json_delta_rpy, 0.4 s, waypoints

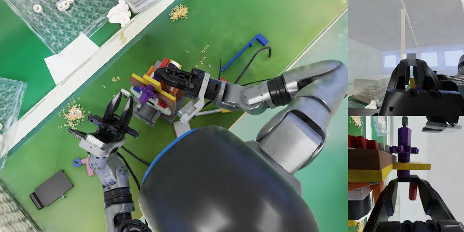R 259 -109 189, 88 48 3, -4 1 100, 34. L 255 -8 251, 20 -75 64, -96 -29 -4, 17. Camera 91 14 765, 14 -13 -98, -69 -72 0

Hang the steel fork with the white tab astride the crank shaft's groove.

{"right": {"position": {"x": -1.8, "y": 3.8, "z": -1.2}, "rotation": {"roll": 0.2, "pitch": 0.0, "yaw": 0.9}, "grip": 0.00}, "left": {"position": {"x": -9.2, "y": -11.9, "z": -16.7}, "rotation": {"roll": 0.1, "pitch": 0.5, "yaw": -1.5}, "grip": 0.00}}
